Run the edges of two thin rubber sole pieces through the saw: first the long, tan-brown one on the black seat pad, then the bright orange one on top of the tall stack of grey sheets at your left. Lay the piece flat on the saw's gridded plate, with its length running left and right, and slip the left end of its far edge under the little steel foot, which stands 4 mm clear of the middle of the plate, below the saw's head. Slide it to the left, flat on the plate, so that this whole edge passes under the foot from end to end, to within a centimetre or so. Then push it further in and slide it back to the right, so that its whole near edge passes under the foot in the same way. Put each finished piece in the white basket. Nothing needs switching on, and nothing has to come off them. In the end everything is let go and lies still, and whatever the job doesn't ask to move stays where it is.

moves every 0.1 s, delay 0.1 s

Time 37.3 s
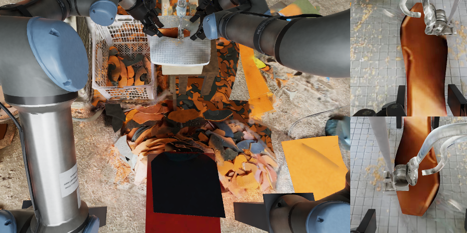C569 R518688415438579500499500600087 L489688416557582499498500400043

L510500500
L510500500
L510500500
L511500500
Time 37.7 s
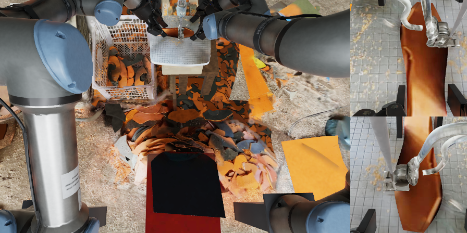C569 R518688415438579500499500600087 L494688416556583499498500400043

L510500499
L509500499
L509500499
L508500499
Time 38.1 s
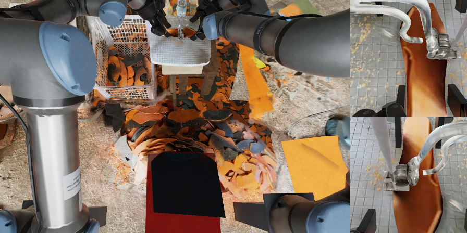C569 R518688415438579500499500600087 L498688415556583499498500400043

L507500499
L506500499
L506500499
L505500499
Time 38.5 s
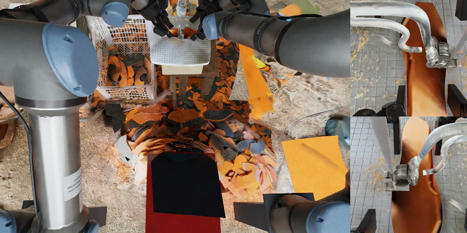C569 R518688415438579500499500600087 L500688415556583499498500400043

L505500499
L505500499
L504500500
L502500500500500501516
